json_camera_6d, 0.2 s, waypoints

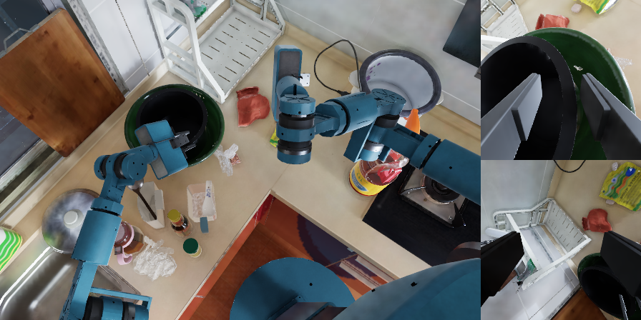R 95 -204 811, 2 -40 92, -2 92 40, 72. L -155 -57 1002, 46 -25 85, 43 90 3, 35. Camera 1074, 0 -38 -92
{"right": {"position": [0.095, -0.204, 0.811], "rotation": [1.000, 0.023, -0.010, -0.017, 0.918, 0.397], "gripper": 0.072}, "left": {"position": [-0.155, -0.057, 1.002], "rotation": [0.777, -0.354, -0.520, 0.431, 0.902, 0.031], "gripper": 0.035}}

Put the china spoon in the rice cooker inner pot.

{"right": {"position": [0.095, -0.204, 0.812], "rotation": [1.000, 0.022, -0.011, -0.016, 0.918, 0.396], "gripper": 0.072}, "left": {"position": [-0.157, -0.059, 0.989], "rotation": [0.780, -0.357, -0.514, 0.431, 0.902, 0.027], "gripper": 0.036}}
